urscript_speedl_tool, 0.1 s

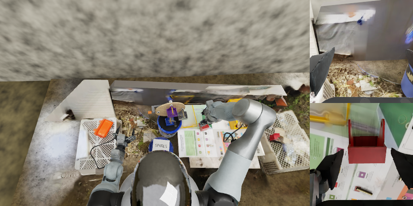R 357 1194 402, 0 100 1, 96 0 27, 64. L -203 1067 351, 13 29 95, 99 0 -14, 92. Camera 1267, -1 90 44, 100 2 0

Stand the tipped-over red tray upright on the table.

speedl(in_tool([0.004, 0.007, 0.015, 0.00, 0.00, 0.00]), a=5) # right
rq_move(80) # right
speedl(in_tool([0.000, 0.000, 0.000, 0.00, 0.00, 0.00]), a=5) # left
rq_move(0) # left
